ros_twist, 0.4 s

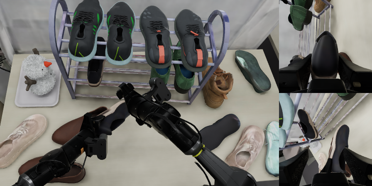R 303 -35 353, 56 32 -77, -54 -56 -63, 83. L 261 60 238, 66 -51 -54, -62 3 -78, 55. Camera -3 6 1046, 43 -10 -90, -5 -99 9

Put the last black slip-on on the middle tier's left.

right_twist: {linear: {x: 0.002, y: 0.000, z: 0.000}, angular: {x: 0.00, y: -0.01, z: 0.01}}
right_gripper: {position: 0.084}
left_twist: {linear: {x: 0.018, y: -0.014, z: 0.022}, angular: {x: -0.23, y: 0.08, z: 0.09}}
left_gripper: {position: 0.013}
